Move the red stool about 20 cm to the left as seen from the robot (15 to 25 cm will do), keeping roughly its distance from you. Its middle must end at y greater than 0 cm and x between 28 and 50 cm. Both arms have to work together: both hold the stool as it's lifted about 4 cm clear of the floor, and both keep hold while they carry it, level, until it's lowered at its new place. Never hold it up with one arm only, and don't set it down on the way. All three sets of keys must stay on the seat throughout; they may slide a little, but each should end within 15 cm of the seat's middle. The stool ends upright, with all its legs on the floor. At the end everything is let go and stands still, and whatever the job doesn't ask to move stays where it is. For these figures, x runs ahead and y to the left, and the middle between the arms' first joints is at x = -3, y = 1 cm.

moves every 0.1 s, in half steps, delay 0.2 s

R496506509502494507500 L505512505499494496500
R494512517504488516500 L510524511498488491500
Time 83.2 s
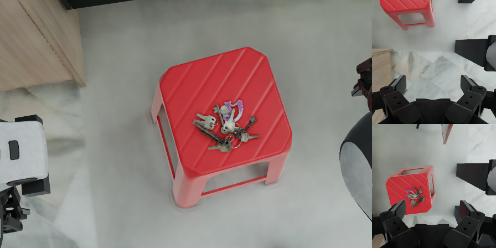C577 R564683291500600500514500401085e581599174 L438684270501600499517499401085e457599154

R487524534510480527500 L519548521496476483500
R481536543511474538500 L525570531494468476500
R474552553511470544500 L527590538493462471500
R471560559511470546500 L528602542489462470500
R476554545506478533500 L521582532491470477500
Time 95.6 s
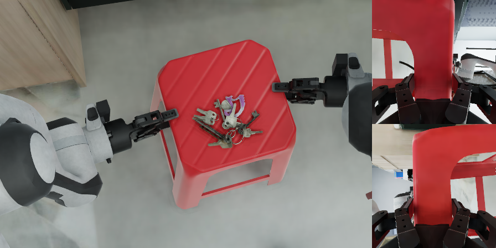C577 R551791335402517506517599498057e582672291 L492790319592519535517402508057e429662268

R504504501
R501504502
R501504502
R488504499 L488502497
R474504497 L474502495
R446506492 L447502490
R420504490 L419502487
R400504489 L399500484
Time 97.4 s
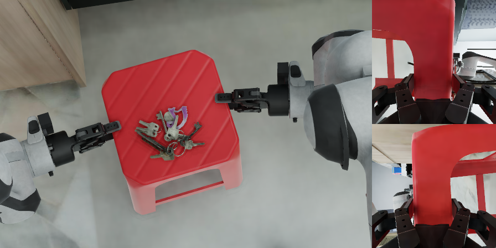C577 R516791329401517503517599500057e566667290 L457791312591520536519402506058e415663262

R439512497497506497490 L435508496498502491490
R451522500497508497490 L447516499498502491490
R472540503497508497490 L468536504498504491490
R488554505496508499490 L484548506498504491490
R498552508496508499490 L492542508498504491490
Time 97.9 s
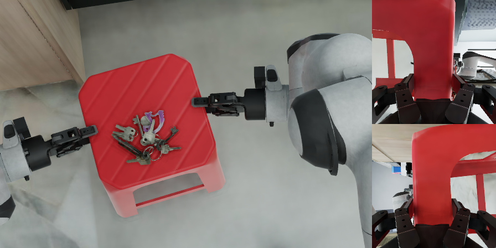C577 R503792326401517502517599501057e561667289 L445792310591521536520402506058e410664260

R500558508498508501490 L494542507500502492490
R498558514497508503490 L494538509500502492490
R498558516497508505490 L491534510500502492490
R496552517497508505490 L491528512500502494490
R495548519497508505490 L491524512500502494490
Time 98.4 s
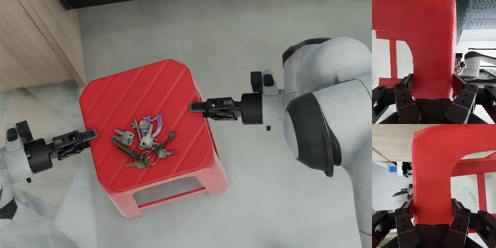C577 R503797325402519503519598500057e560669289 L445799310591520536519402506059e409671260

R496546517497508505490 L491520510500502494490
R496546515497506505490 L490522508500502494490
R495548513497506503490 L490524506500502494490
R495550511497506503490 L491528504
R494552509497506503490e518558501 L491530502
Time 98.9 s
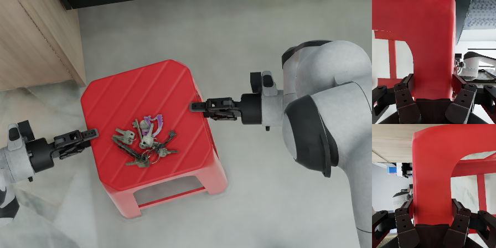C577 R503800326402519503519598500057e560673289 L445802311591519536518402506059e409675260

R494548509497506503490 L489530501
R492546506497504503490 L490530499
R490544506 L490528498
R490540506 L490528498
R490540506 L491528496
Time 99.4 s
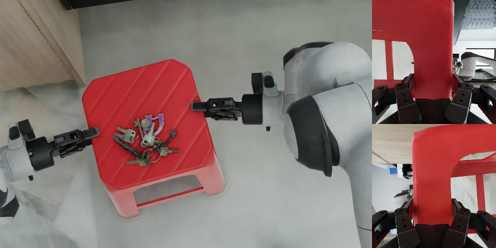C577 R504801327402518504518598500057e561675290 L445802311592517536517402505057e409677260

R490538506 L491528496
R490538506 L493528496
R491538504 L493528496
R491538504 L493528496
R491538504 L493528496
R491538504 L493528496
R491538504 L493528496
R493538504 L495528497
R493538504 L495528497
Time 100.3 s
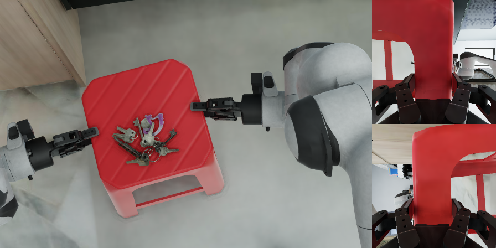C577 R503802327402518504518598500057e561675290 L444802312592517535516401505056e409677259

R493538504 L495528497
R493538504 L495528495
R493538504498502500528 L495528495498500501529
R495538505498502500528 L495528495498500501529
R495538505498502500528 L495528495498500501529
R495536505498502501522 L495524495498500500524
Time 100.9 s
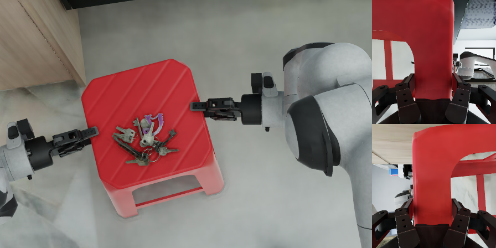C577 R503802327402517505518598500060e561676290 L444802312592517535516401505059e409678259

R498528510499504504509 L501510494499500496512
R501522513 L501500496500500494500
R504516516 L501498496
R506510518 L501498496
R506508518 L501498496
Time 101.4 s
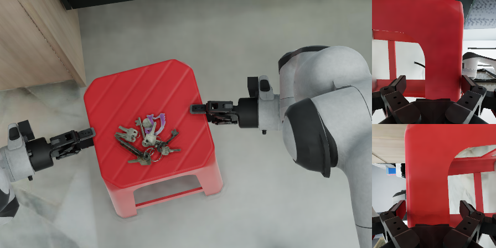C577 R502805325402519504519598499085e561678289 L443806312592519535518402506085e409680259

R506508518 L501498496
R506508516 L501498496
R506508516 L501498496
R506506516 L501496496
R509504515 L499494496
R521490514 L488482491
R534478513498504501500 L477468486499500498500
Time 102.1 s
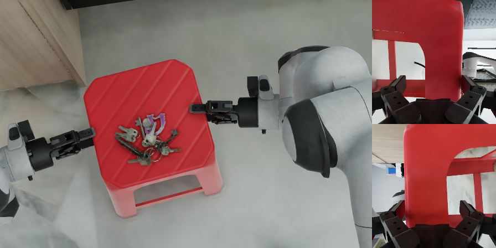C577 R502806326402518504518598500085e561678289 L443806312592519535518402506085e408680259

R549472510499504498500 L460464479496500499500
R562466508497504495500 L445458473495500503500
R565450504498504491500 L443442473495500505500
R562434499496504491500 L451426473493500504500
R550416496496502491500 L469406476493500502500
R539404493496502491500 L483394479493500502500
